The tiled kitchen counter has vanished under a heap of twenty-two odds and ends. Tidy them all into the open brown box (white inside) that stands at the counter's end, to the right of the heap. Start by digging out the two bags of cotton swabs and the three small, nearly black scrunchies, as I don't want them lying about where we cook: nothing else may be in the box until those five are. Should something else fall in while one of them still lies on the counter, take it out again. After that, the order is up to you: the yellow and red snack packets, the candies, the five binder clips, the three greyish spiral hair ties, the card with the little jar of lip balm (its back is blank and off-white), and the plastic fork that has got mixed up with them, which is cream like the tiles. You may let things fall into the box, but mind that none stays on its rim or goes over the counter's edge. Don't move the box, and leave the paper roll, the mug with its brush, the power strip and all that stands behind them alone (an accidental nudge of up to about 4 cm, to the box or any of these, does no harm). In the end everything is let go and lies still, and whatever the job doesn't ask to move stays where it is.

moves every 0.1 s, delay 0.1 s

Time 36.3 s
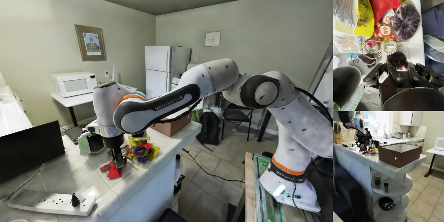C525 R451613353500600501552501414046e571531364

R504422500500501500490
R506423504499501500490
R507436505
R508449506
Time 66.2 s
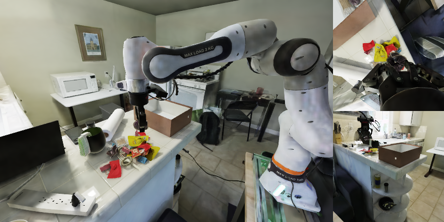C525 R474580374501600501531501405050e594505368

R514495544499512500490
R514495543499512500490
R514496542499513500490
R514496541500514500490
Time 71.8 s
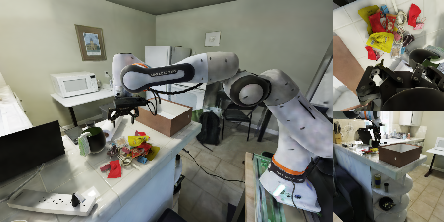C525 R447592396489599499415490448088e572530373

R491504499502502502500
R492504499502502501500
R493504499
R495503500
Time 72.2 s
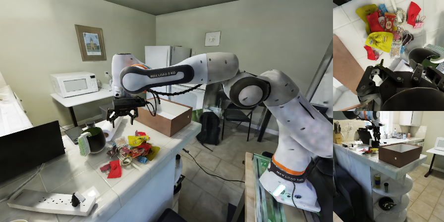C525 R446593396488599501414490449088e572531373

R498501501
R500500502
R501498502
R502498501
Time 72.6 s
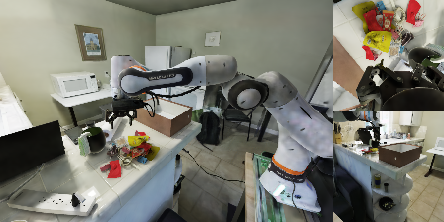C525 R444594396487599502414490450088e571533372

R502499500
R503500500
R503501500
R503501500
R503501500
R503501500
R503501500
R503501500
R503501499
R502500499
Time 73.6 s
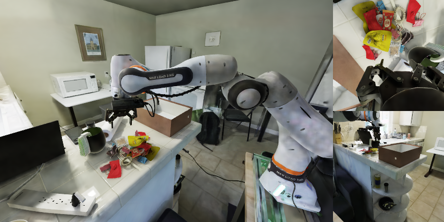C525 R444593396487599502414490450088e571533373

R502500499
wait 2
R498511502500498502490
R495522505500497503490
R491533508500496504493
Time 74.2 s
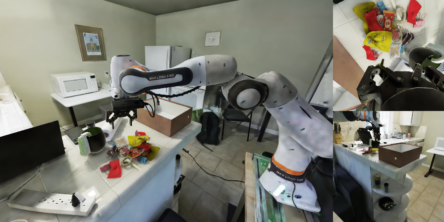C525 R445595396488599502414490450081e571533373

R488539509500496504500
R486542507500496504500
R484544505500497504500
R483540503500498503500
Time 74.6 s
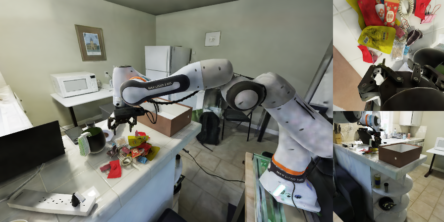C525 R444606399487599501415490448078e570535374

R483535502500498503500
R484525502500498504500
R483517502500498504500
R485509502500498504460
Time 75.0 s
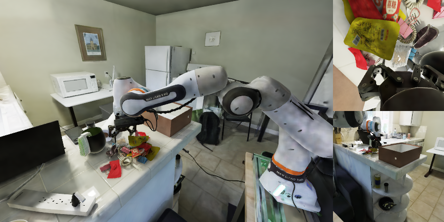C525 R442617399488599501415490448078e568540374

R486505502500498504460
R486501502500498504460
R488503502500498504460
R488505501500498503460
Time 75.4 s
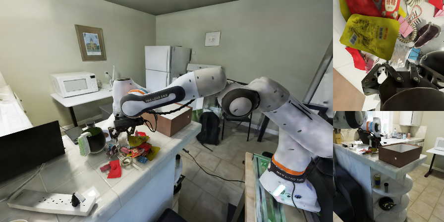C525 R442618399487599501415490448056e567541374

R489505501500499503460
R489505501500499503460
R500500500500500500490
hold
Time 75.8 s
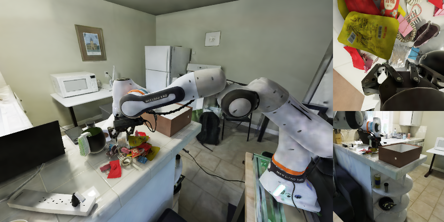C525 R441618399486599501416489447056e567542374

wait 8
R501499506
R502497513
R503486517
R504475520
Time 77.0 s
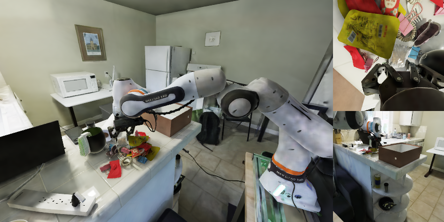C525 R441618400486599501416489447055e567542375

R505457514500500501490
R506443507
R509433502501499501490
R512427500
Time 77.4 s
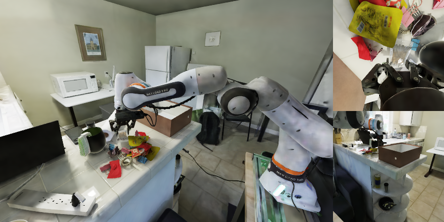C525 R441609406484599502416488448055e568540377

R515429503501499501490
R517433507
R517446510502499500490
R516457510
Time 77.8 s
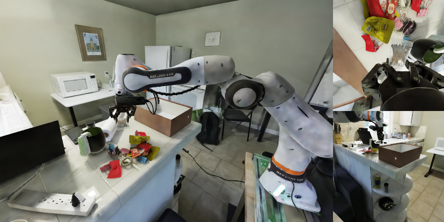C525 R442590406481598503416485447055e571534376

R513472507
R511484504
R508491502
R508493502
